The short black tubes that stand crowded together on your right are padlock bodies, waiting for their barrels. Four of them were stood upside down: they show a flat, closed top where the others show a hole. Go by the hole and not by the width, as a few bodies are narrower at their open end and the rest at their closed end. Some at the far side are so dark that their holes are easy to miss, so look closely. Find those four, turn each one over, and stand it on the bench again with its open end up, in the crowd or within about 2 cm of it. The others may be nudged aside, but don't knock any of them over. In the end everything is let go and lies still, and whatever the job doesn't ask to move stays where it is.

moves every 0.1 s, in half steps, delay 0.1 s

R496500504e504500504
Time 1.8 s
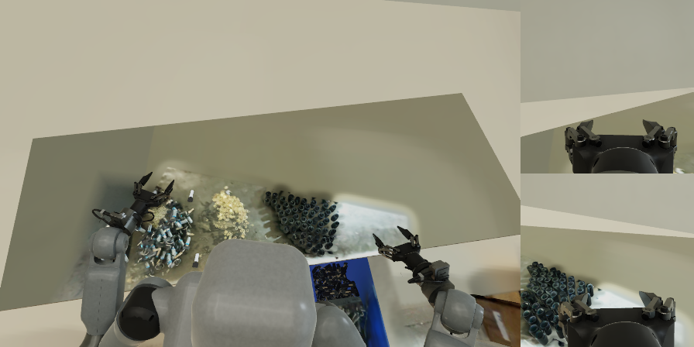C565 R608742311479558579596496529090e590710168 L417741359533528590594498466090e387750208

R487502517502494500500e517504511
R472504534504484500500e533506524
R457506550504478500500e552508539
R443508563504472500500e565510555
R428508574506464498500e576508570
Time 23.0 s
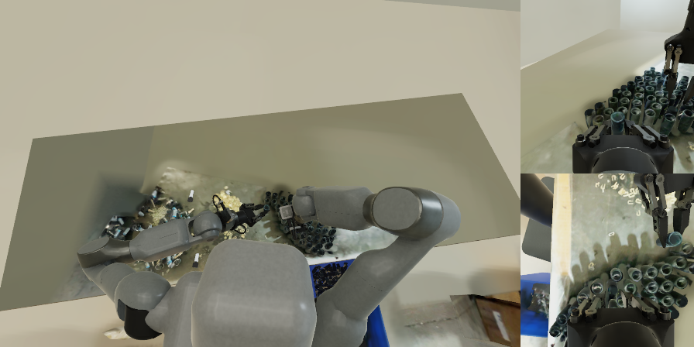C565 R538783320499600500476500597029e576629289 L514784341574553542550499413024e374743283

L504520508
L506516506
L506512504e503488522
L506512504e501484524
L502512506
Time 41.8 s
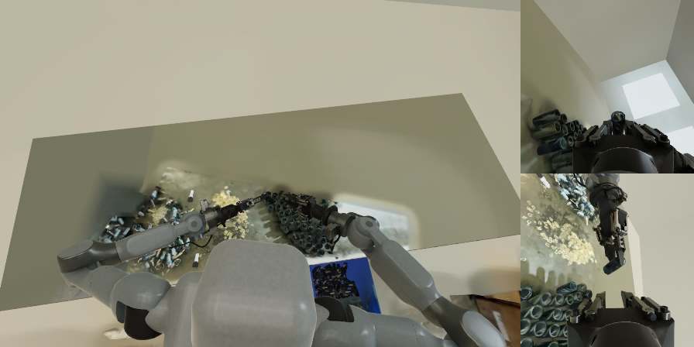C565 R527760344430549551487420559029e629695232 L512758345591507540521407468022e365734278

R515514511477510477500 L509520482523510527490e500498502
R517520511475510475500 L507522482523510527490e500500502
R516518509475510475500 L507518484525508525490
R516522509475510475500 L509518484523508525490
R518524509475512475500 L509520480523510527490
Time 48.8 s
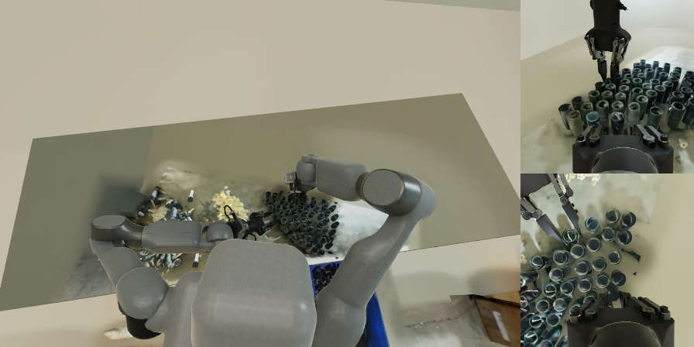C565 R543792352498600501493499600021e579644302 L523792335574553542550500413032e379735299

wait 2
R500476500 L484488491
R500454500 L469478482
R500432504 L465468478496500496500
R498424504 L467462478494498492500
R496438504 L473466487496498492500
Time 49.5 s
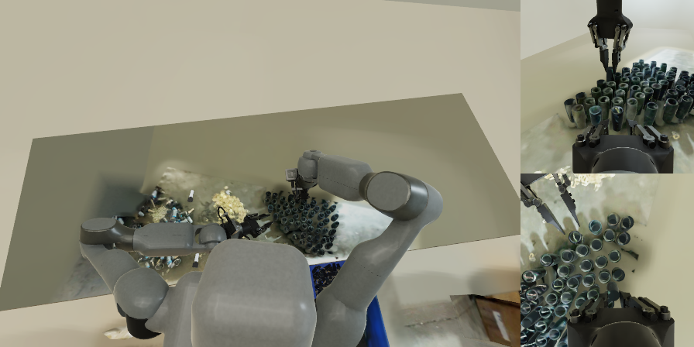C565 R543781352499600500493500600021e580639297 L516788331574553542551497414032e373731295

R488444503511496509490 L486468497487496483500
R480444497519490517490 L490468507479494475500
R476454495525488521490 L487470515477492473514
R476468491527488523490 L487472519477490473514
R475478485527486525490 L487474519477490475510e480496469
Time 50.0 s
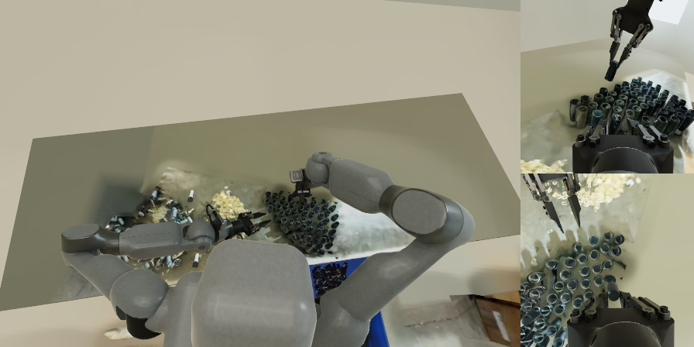C565 R538770352485597516485481597021e590635284 L513780331582543537551470419043e366726289

R473478485527486525490 L487472517477490473500e482498469
R473480485525488525490 L487472517477490473500
R471480487527486527490 L485474517477490473500
R473480489527486527490 L487472519477490473500
R473480487525488527490 L487474517475492473500
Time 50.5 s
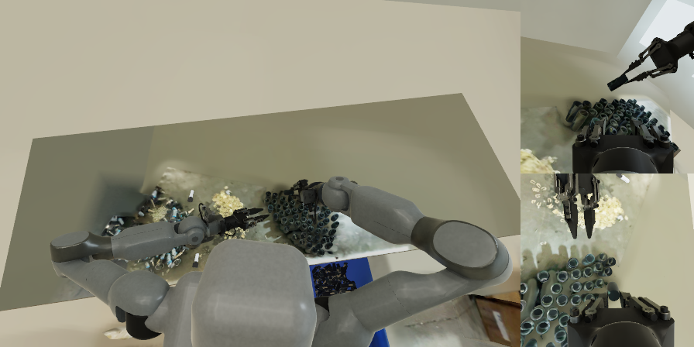C565 R532766350463586535479456587021e605640270 L511773334588531535547443432045e363725283

R473480489525488525490 L487472517477492473500
R473480487525488525490 L485474519477490475500
R473480489527488527490 L487474517475490473500
R473480489527488527490 L487472517477492473500
R475482489525488525490 L487476515477492473500
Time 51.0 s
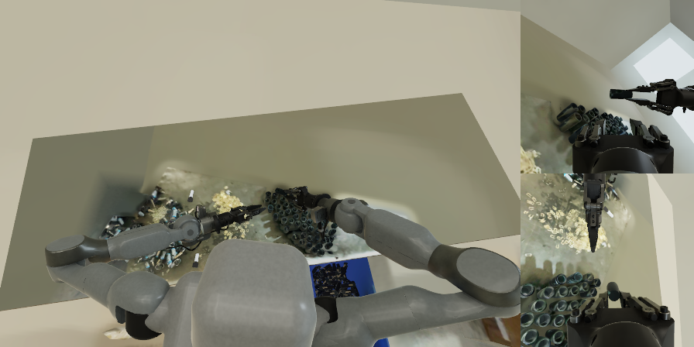C565 R524760348439562549481428567021e619655258 L507765338592515536531417454045e361724279

R475484489523488525490 L487474517477490473500e497512480
R475486489525488525490 L487474515475490473500e499514480
R478488491525488525490 L487472515475492473500
R478488491523486525490e520572497 L489472513477492473500
R478488493525486525490e513560513 L489472515477492473500
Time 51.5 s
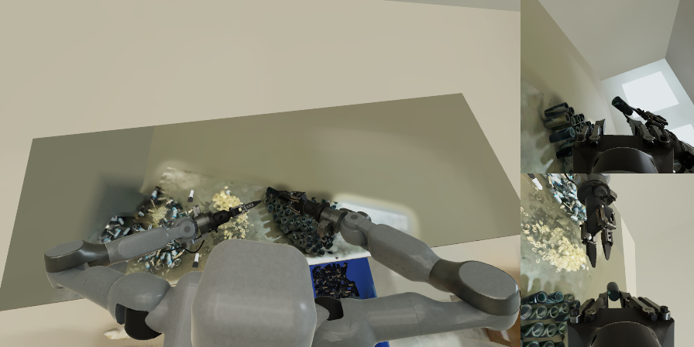C565 R517755346422537551489412547021e625669254 L504758341591502541513404475045e360726276

R480490493525488525490 L489474513477492473500
R479496489521488523490 L489472513477492473500
R482500491515490515490 L505476516481494479500
R486504493509492510490 L519480519487496485500
R490500495506494506490 L519482517491498488500
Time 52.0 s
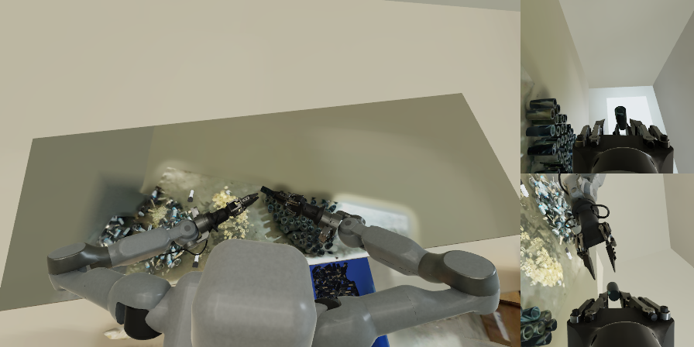C565 R512751344412511547503404527021e626678261 L503752345587491548492400495045e361729275

R494502498 L515490515496498494500
R496500500 L515494513e512520501
L515494513
L511496509
L508498508
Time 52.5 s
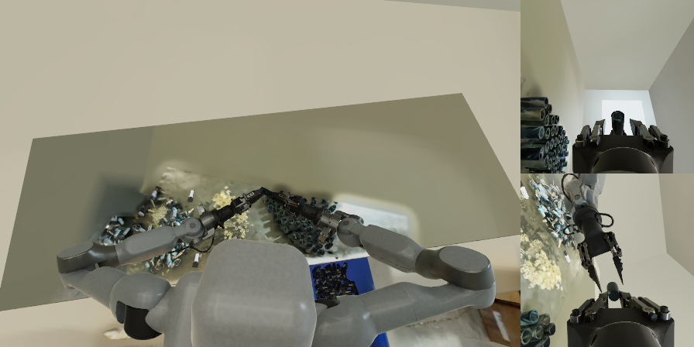C565 R511751344411509546504403526021e625679264 L507751348586489549488401498045e365734276

L508496508
L508494508
L509494510
L504494508
L502494506
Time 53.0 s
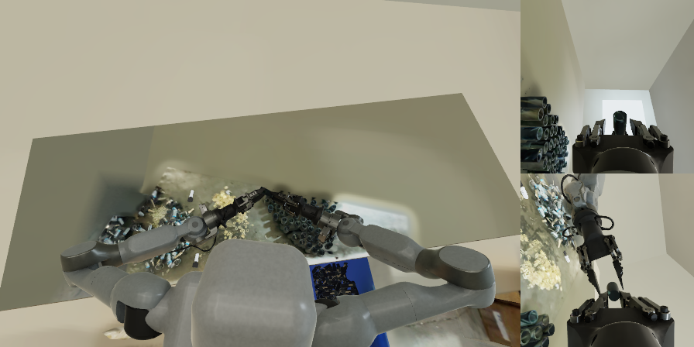C565 R511751344411509545504403526021e625679264 L509751349586489549488401498045e366735277

L500496504
L500496504
L500496504
L500494504
L500496504
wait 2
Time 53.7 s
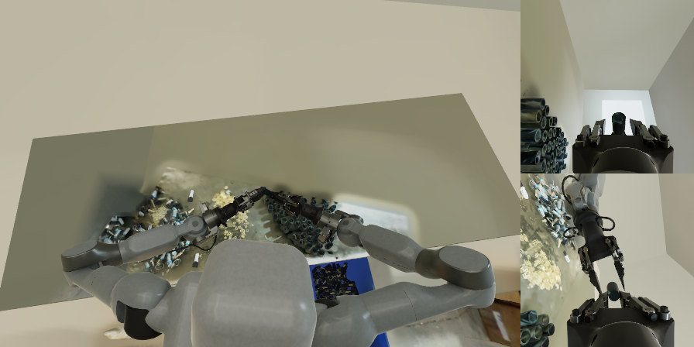C565 R511751344411509545504403526021e625679264 L509750349586489549488401497045e366736278

hold
L498498498500500500489
L498498496500500500489
L498498496500500500460
L500498498500500500464
L500498498500500500476
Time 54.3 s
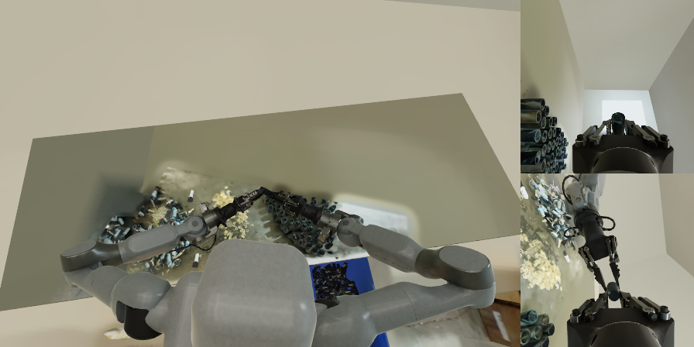C565 R511751344411509545504403526021e625679264 L509750349586489549489401497022e366735278

L500498498500500500479
L500500498500500500479
L500500498500500500479
R500502500500500500514
R500502500500500500509
R500500500500500500507
hold
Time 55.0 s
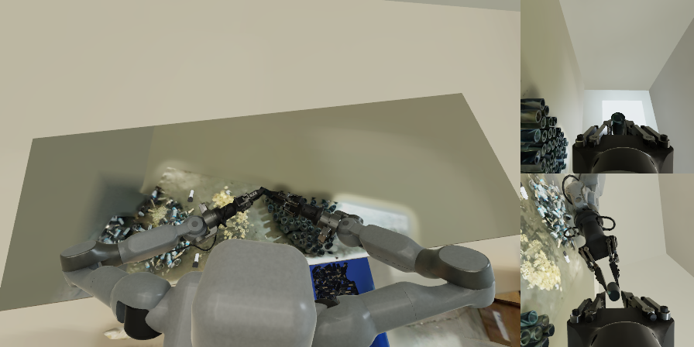C565 R511751344411509545504403526029e625679263 L509750349586489550489401497022e366735277

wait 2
R520498491
R539496480
R559494475 L504504496504502504490
R567492475 L505506490509504510490
R559490483 L506508492508504508490
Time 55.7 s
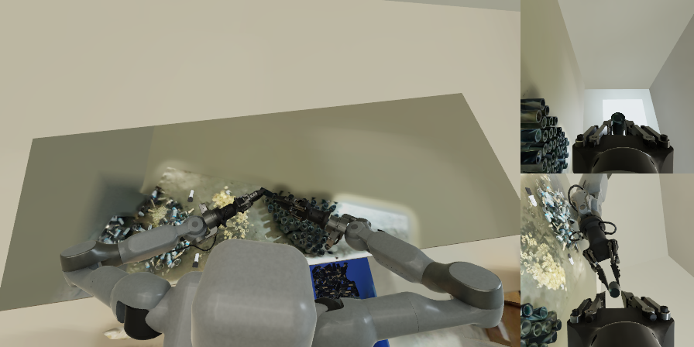C565 R520751337410510543502404527029e627686247 L509751348587490548492400494022e366735278

R559494483498506494500 L509510484515508513490
R563498477493506486500 L515520475523510521490
R563492483491512482500e462610340 L515522473525512525490
R553504485487512475500 L515522471525512525490
R535518478482506471500 L515520471527512525490
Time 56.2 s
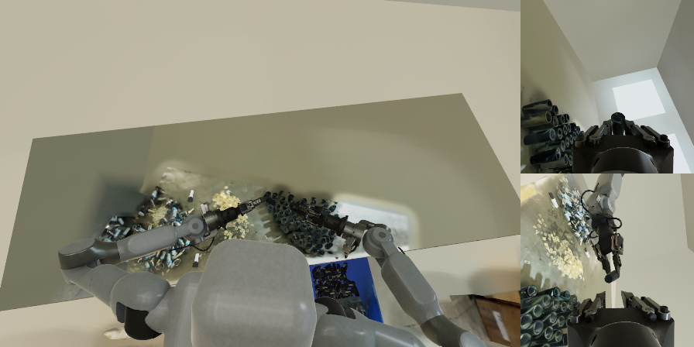C565 R531754332414526545490407534029e626706216 L512755342592497540507403477022e365733279

R529520478482504471500 L516520469527512525490
R527522479482504471500 L516520469527512525490
R525522479482504469500 L516520469525512525490
R525520479480502469500 L516520469525512525490e502502504
R523520479480502471500 L516518469527514525490e504504504
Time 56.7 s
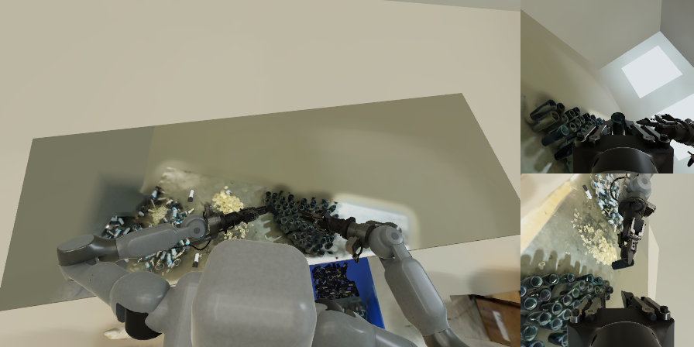C565 R541761326430559540465423553029e624705210 L517762333595512530526418449022e365731282

R523522479482502469500 L517518471527512523490
R521522477482500469500 L517516471527512523490
R521520479480500469500 L518518467525514525490
R523522479480500469500 L518518467527512525490
R521522479482500469500 L518518467527512523490
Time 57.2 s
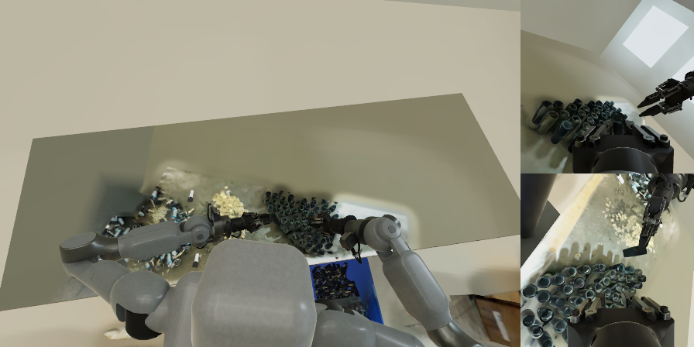C565 R548767321449581530450444566029e626702216 L520767327593525525535439430022e366731284

R521522479480500469500 L520520465525514523490
R521522479480498467500 L518518469527514525490
R521522481480498467500 L518518467527512525490
R521522481482500469500 L518518465525512525490e523520517
R523524481480500469500 L518518463525514525490e527522521
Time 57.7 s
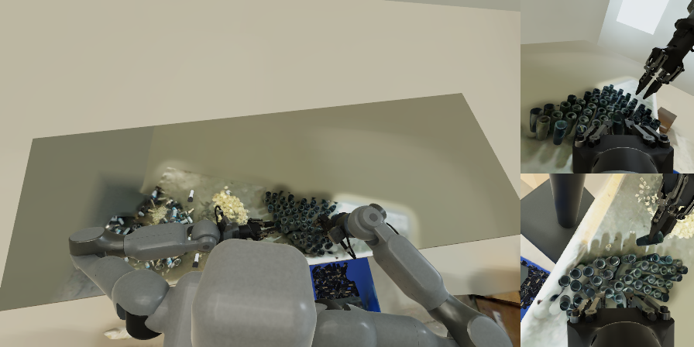C565 R555774316475596515440473575029e629694232 L525774319588541523538468413022e371733289

R523526477480498469500 L518516467527514523490
R523526479480498469500 L518518467527514523490
R513532485487498481500 L523526475521510519490
R504532494493498490500 L523530483513506513490
R502530492496500494500e495482524 L520532491509504510490e532504534
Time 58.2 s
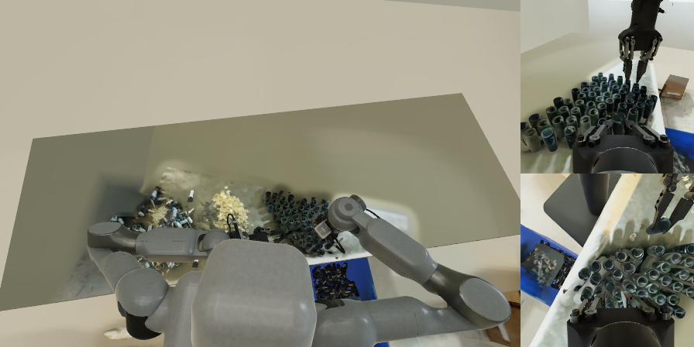C565 R561781312498600501437498578029e629686251 L530780311581553525532496405022e379739296

R502522494e495482518 L512526497506504508490e522490535
R504508498 L508522504504502504490
L508520506
L508520506
L506516504e511488523
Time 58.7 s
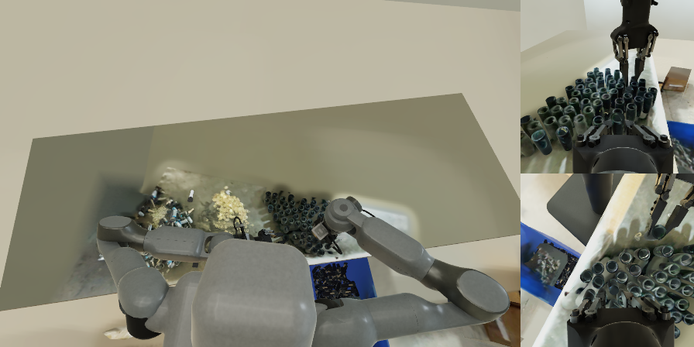C565 R561783311499600500437500578029e628684253 L533785311580554526531500405022e384739301

L504514504e509482526
Re496482506 L504512506
Re496480506 L504512504
R502498502 L504512504
L502512504e509490518
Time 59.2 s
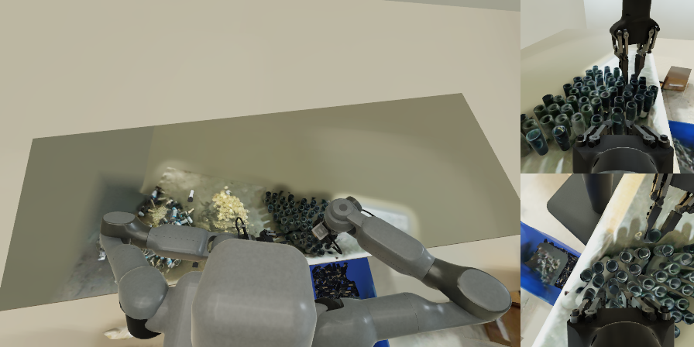C565 R561783311499600500437499578029e628682254 L534787311580554526531500405022e386738304

L500508504e507488516
L500504504
L500502502
L500504502
L498504502
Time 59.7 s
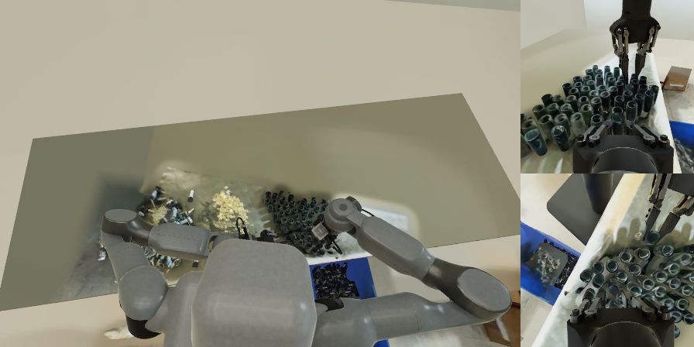C565 R561783311499600500437500578029e628681254 L535788311580554526531500405022e387737306

hold
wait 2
R498504500 L500502502
R498508502 L500504502
R500510500 L502504500
R500512498 L502504500
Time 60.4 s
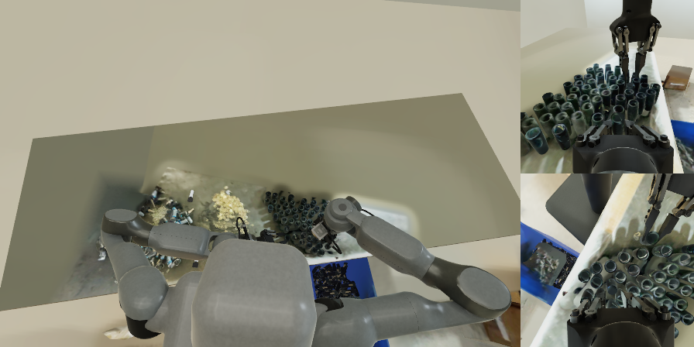C565 R561784312499600500437499578029e628681255 L534789312580555526531500405022e387737306

R500510498e497484510 Le505488514
R502510498e497482510 L502502500e505486516
R504506502 L502502500
R502508502 L502504500
R500510500 L502504500
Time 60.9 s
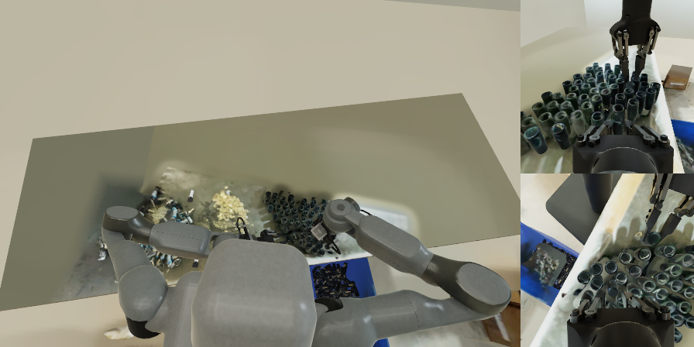C565 R561786312499600500437499578029e627679256 L535790312580555526531500405022e388735308

R502510498
R502510498 L502502500e505492510
R502510498 Le505490512
R502512498e495486510 L502502500
R500512498e495484512 L502504500
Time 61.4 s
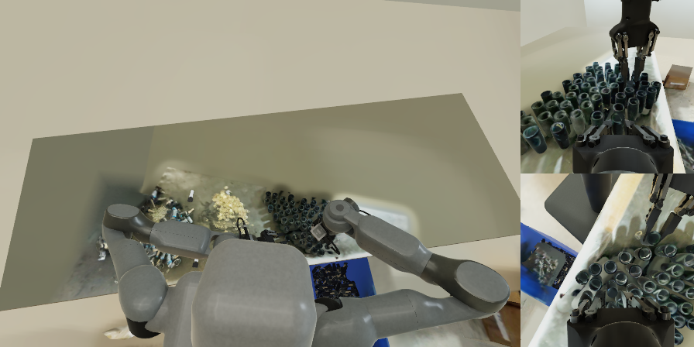C565 R560789311498600500437499578029e627678257 L535790312580555526531500405022e388734309

R504506500
R502506500 L502502500
R500508500 L502502498
R502512500 L502504498
R502514498 L502504498
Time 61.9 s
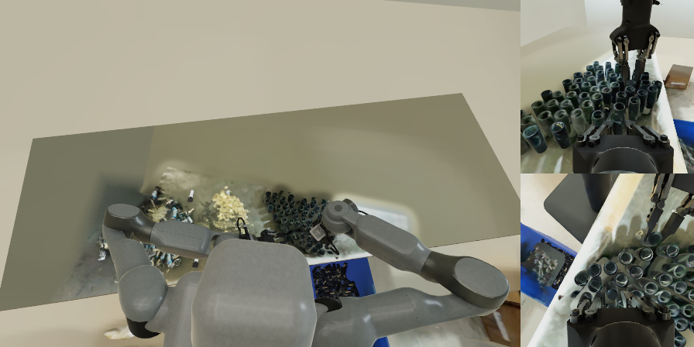C565 R561791312499600500437499578029e626677259 L535791312580555526531500405022e389734310

R502510496 L504502498
R502504496 L504504498e504496508
L502506498e504496506
Re496492504 L498510498
Re496490504 L498512498
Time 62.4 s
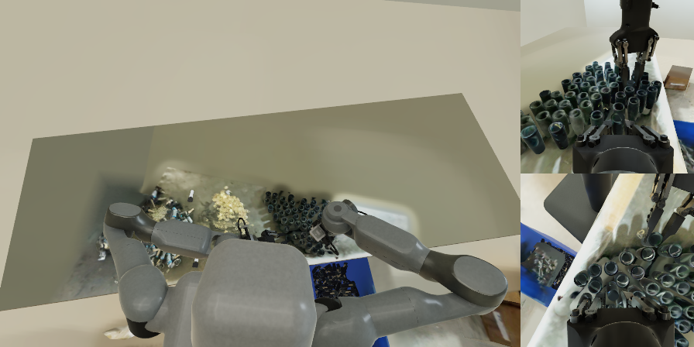C565 R561792311499600500437499578029e626677259 L536791312580554526531500405022e389734310

L498512498
L500500500500500500490
hold
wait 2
R500500500500500500471 L500502500500500500514
R500500500500500500471 L500502500500500500511
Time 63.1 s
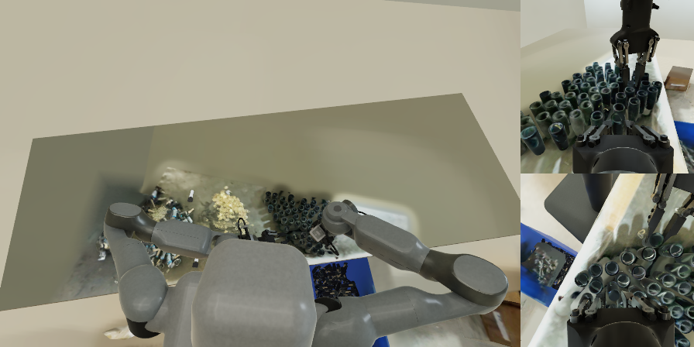C565 R561792311499600500437500578025e626676260 L536791312580554526531500405022e389734310

R500500500500500500480 L500502500500500500509
R500500500500500500480
R500500500500500500480
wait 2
R500478500 L484488495
R500454500 L467478490
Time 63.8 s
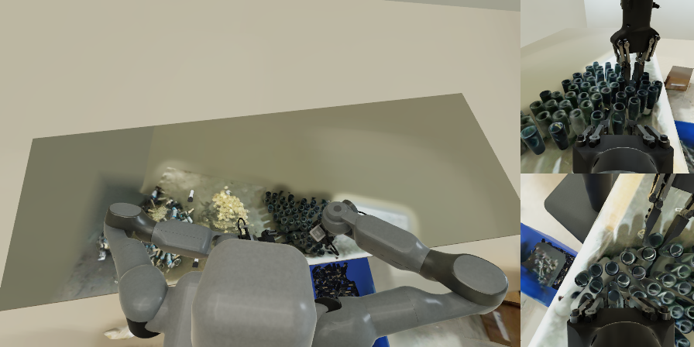C565 R561791311500600499437500578022e626675259 L534792312580554526531500405032e387733309

R498434506 L461468486498500496500
R498426508 L461462488494498494500
R498440508 L470470494496498494500
R481450521509498510490e501484476 L484470503489496489500
R461450528511498517490e501488474 L487472513483494483500
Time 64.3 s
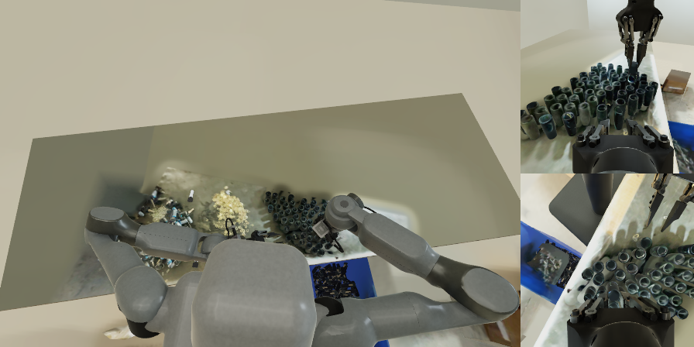C565 R559776312496600500437497577022e627674253 L526785310582552524533493406032e378728303

R467454530513500515490 L489476521485492485500
R460466534515498517490 L487482523485492487515e474496469
R446474537515498523490e505510484 L487480521483492483515e472496467
R450478533513498521490 L487484523485490485510
R454478532513498521490 L487484521483492485500
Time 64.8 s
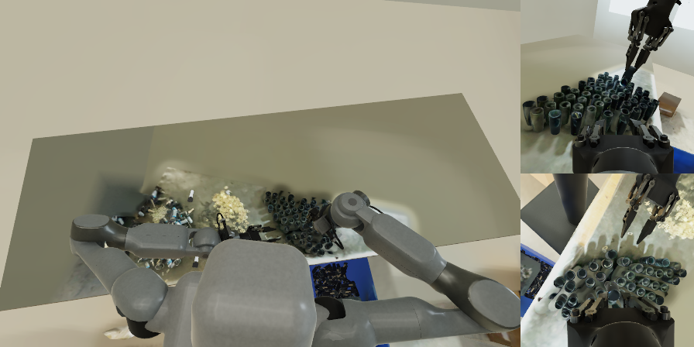C565 R548768319481598511437479575022e627674249 L523780314587544523536475410045e371725297

R446476537515498525490 L487478521481492483500
R452480535513498523490 L485484525485492485500
R454482530513498525490 L487480525483492483500
R448478535518498531490 L483478529477488479500
R469488522511500519490 L487484523485492487500
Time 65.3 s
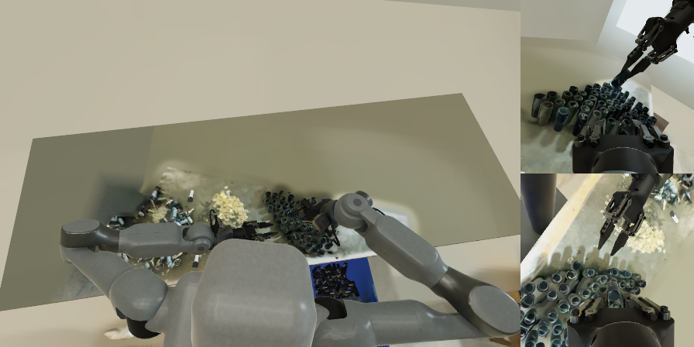C565 R534762329460588523443455569022e628679246 L520775319592533522536454419046e367723292

R475492517511500519490 L487486519485492487500
R463486524518498529490 L485474525479490479500
R465488520520498535490 L480476531475488477500
R469490518518498535490 L480476531475488477500
R475494517518500535490 L482476531475488477500e491506474
